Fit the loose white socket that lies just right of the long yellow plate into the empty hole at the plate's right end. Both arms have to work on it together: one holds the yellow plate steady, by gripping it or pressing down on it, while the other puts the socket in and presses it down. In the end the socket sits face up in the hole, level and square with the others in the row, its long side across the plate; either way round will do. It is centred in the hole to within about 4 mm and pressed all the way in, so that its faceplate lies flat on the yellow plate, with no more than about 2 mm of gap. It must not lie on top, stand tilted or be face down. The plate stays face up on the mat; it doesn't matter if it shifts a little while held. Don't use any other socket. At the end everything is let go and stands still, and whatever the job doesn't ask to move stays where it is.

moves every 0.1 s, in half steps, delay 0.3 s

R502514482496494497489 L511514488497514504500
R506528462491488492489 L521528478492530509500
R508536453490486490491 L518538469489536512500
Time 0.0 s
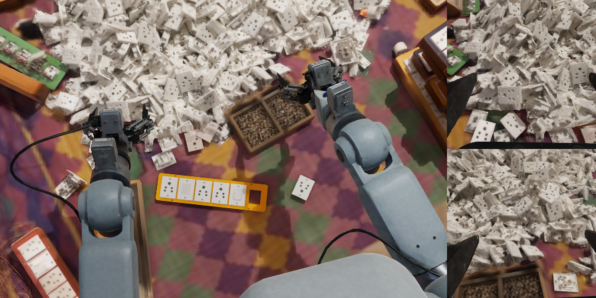C577 R542804373469556576592499539102e608762233 L446803350495556583600499506102e453763196

R505532454489484492500e556476505 L522536472490536510500
R505532454489484492500e559472510 L522534472492534511500e416462501
R507532455490486490500 L522534474492534511500e419460508
R502534451490484490500 L524538470490536510500
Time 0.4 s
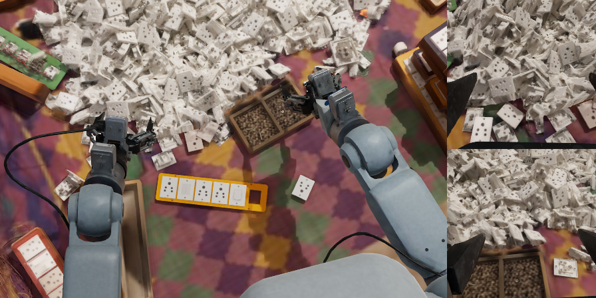C577 R544811364465564568587496549091e615758233 L451810344513562578598505479102e439757195

R504532452489484492500e547472511 L522536474490536510500
R507532455491486492500e548470516 L520536473492536511500
R507534455492486490500 L520534473492534511500
R504536452490484490500 L520536471490534510500
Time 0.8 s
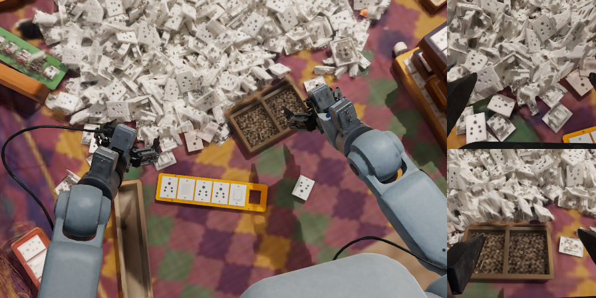C577 R545817355462570560582495557091e623754235 L456816339526567569590509457102e427751197

R506534452490484490500 L520534471492536511500
R507532455490486490500e538470524 L518534473492536511500
R507534455489486492500e539468530 L518536471490534510500
R507534455489484492500 L519534475492534511500
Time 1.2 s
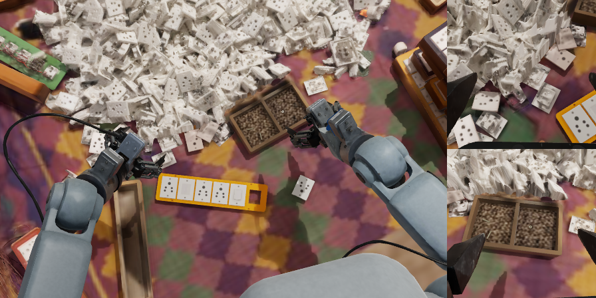C577 R546825345461577550574494567091e632748238 L462823332539574555573512432102e419746203

R507536455489484492500 L518536473492534511500
R507534455490486490500 L518536473490534510500
R509534455490486490500e522476531 L518534473490536510500
R507534455490484490500e523472537 L519532475492536509500
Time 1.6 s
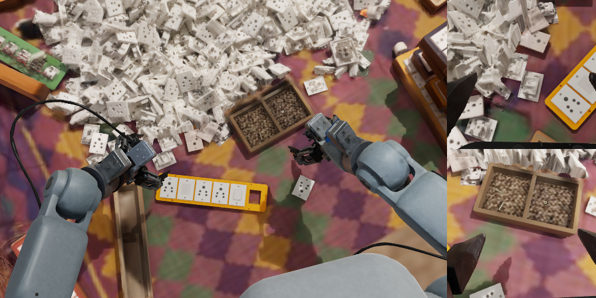C577 R547832335461583540566495575091e638743243 L467831325546580539552511415102e415743211

R511536457492484490500 L522534474492534509500
R507534455489486492500 L522536472492534511500
R509536455490486490500 L524534474492536511500
R507520477495492493500e508484530 L513518486495520505500
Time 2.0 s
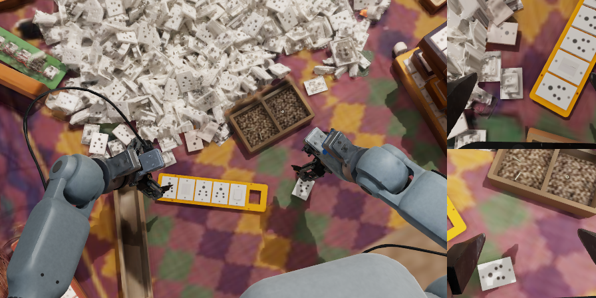C577 R549838326463588530557496582091e641739248 L471837319548585521528508404102e415743219

R506518479495492495500e510482533 L510516490495516505500
R507520477495490493500 L510522482494522507500
R506522473493490494500 L517520485495522505500
R504514482496496497500 L508512491495512503500
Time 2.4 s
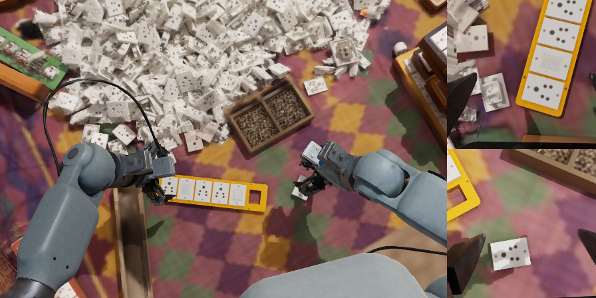C577 R550843320466591523551497586091e642737251 L474842315546588509510505401102e416743226

R506510491499496496500e505486524 L505510495498510502500
R505512487496496497500e506484530 L506512493497512504500
R504510489496494497500 L506512491497510504500
R506510489497496495500 L507508493498510502500
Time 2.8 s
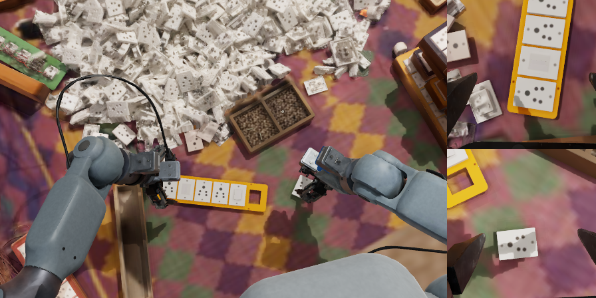C577 R550846316467592519548499588091e642736254 L476844313545589503501503400102e417743230

R504510489 L506510493498510502500
R502510488498496498500 L507510495497510504500
R502510488498496498500e503486527 L506508493497510504500
R501506494e503486525 L505504497
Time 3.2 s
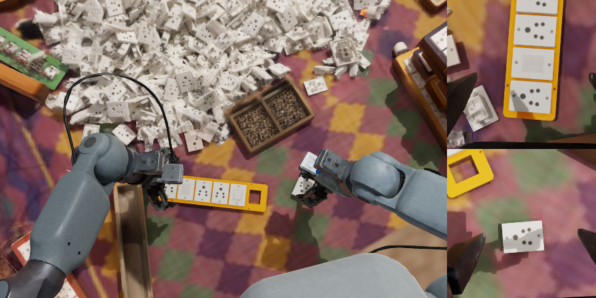C577 R551848313468593516545500589091e643734259 L478847311543590497493500400102e419744233

R504502501
hold
hold
hold
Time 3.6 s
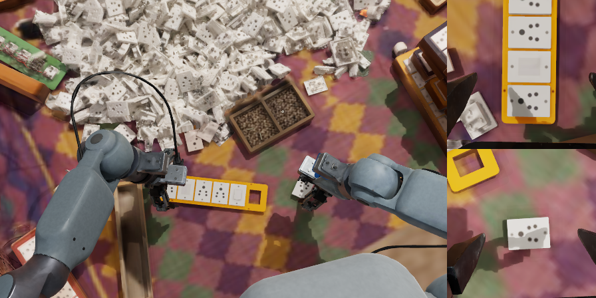C577 R551849312469594515544500590091e643733261 L478848310542591495490500401102e420744235

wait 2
R502518498500498500482 L502520500500500500486
R501530496500498500482 L506536501500502500486
R501534494498500500487 L506538499500502500490
R499526496e491502516 L502532498
R500518498e496496522 L500522498500502500500
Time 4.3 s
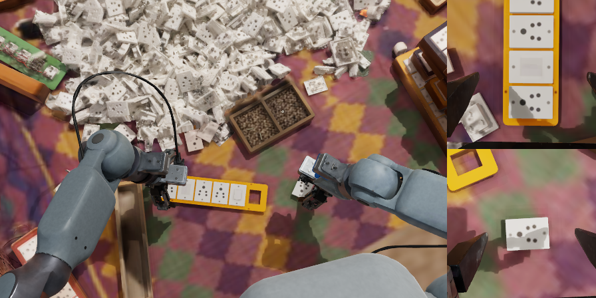C577 R551852312469594515543500590076e642733261 L479851311542591495488500401091e421745236

R502516498 L500520498
R502514498 L500518500
R500514500 L498516500
R498512502 L498516500
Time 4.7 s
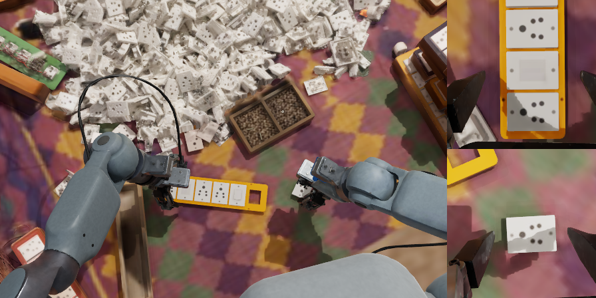C577 R551856311469594515544500590074e641734263 L480856311542591495487500401089e424747237

R498514500e494498519 L500516500
R498512498e496494522 L500514500
R502506500 L498508500
hold
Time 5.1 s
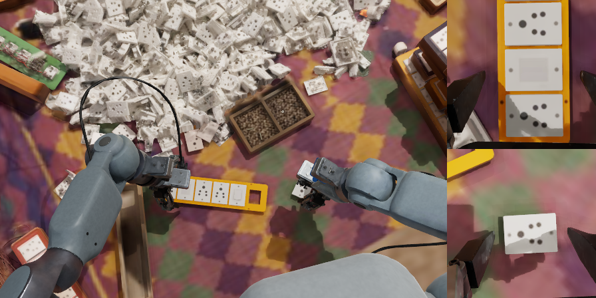C577 R550858311468594515544501590074e640735264 L480859311542591495487500401089e425747238

hold
hold
hold
R500502500500500500469 L500500500500500500470
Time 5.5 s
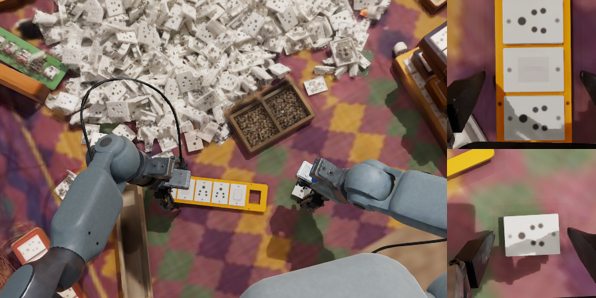C577 R551859311469594515543500590074e640734266 L480860311542591495487500401089e426748238

R500500500500500500469 L500500500500500500470
R500500500500500500478 L500500500500500500478
R498500500500500500490 L500500500500500500489
R498500500500500500490 L500500500500500500489
R498500500500500500490 L500500500500500500489
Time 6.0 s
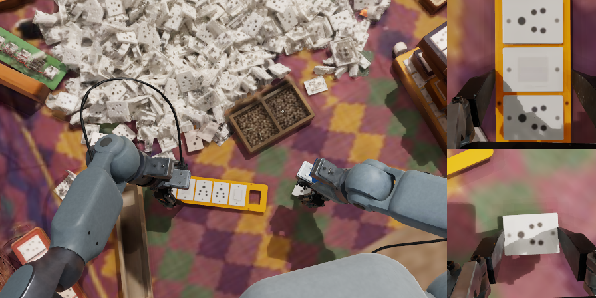C577 R551859311469594515544500590053e640734267 L480860311542591495487500401069e426748238

R490470498500490500490
R481442494500482500490
R480448500502486502490
R455476493502486502490
R438496483500484500490e471512535
R426496483500484502490e465514542
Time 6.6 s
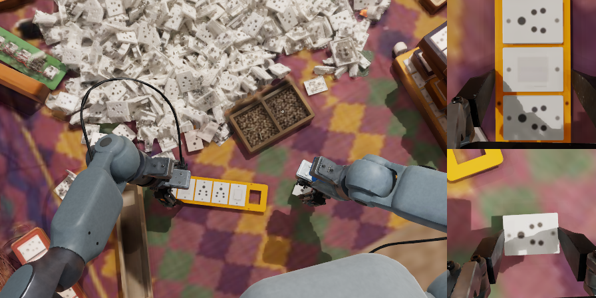C577 R548852311468594512536500593053e640732270 L480860311542591495487500401069e426748238

R435498489500486500490
R443500491500486500490
R447500489500488500490
R461502492500490500490
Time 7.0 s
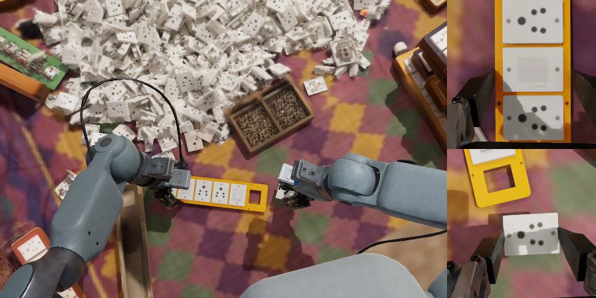C577 R537851308467594509527500596053e636734275 L480860311542591495487500401069e426748238

R476500495e484494529
R486506499500494500490e485490534
R485510501500492498490
R480510496500494500490
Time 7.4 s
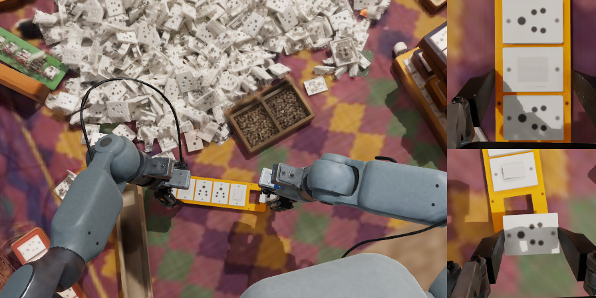C577 R528851306466594506520501598053e629736279 L480860311542591495487500401069e426748238

R484508497500494500490
R489508496e485492525
R486506499502494500490e483488531
R486506499502492500490
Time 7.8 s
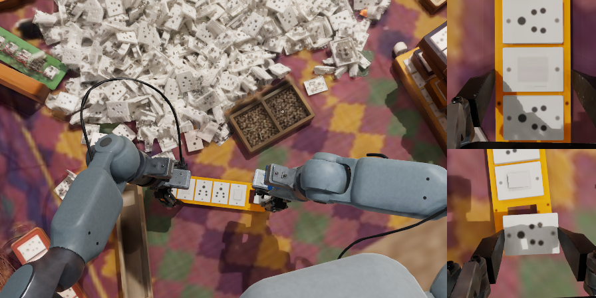C577 R525853305466594505516501599053e626736284 L480860311542591495487500401069e426748238

R488506498
R494502499
Re496494511
Re496494511
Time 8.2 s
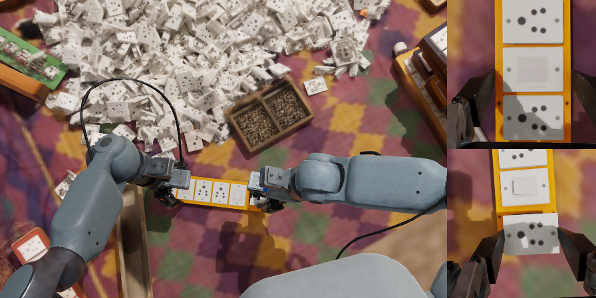C577 R522854305466594504513500599053e624735287 L480860311542591495487500401069e426748238

hold
hold
hold
R496502499
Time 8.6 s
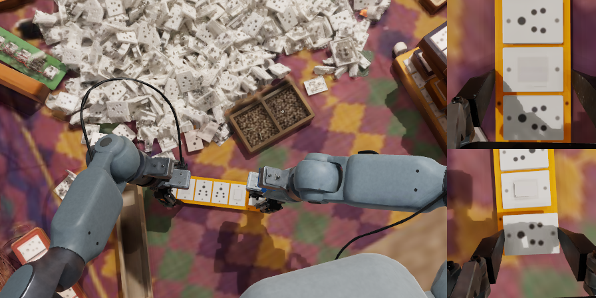C577 R522854305466594504512500599053e623735289 L480860311542591495487500401069e426748238

R492504498
R490504498
R493504496e487490522
R498504498e490488520
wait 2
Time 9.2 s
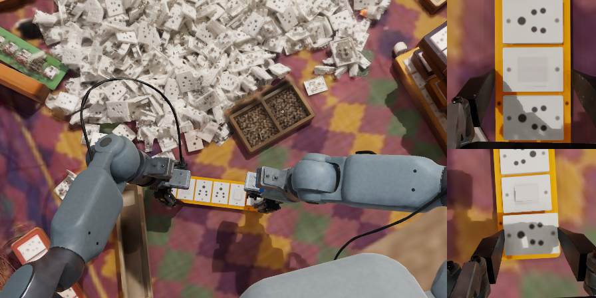C577 R521855305465594504513501599053e622735289 L480860311542591495487500401069e426748238

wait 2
R498502500
R498504500
R500506500
R500508500e490488520
R500508498e487486526
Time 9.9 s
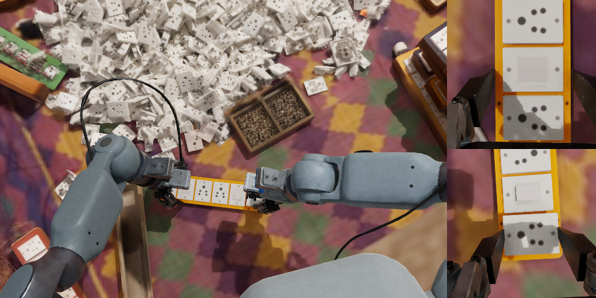C577 R520855305466594504513500599053e621733292 L480860311542591495487500401069e426748238

R502506500
hold
hold
hold
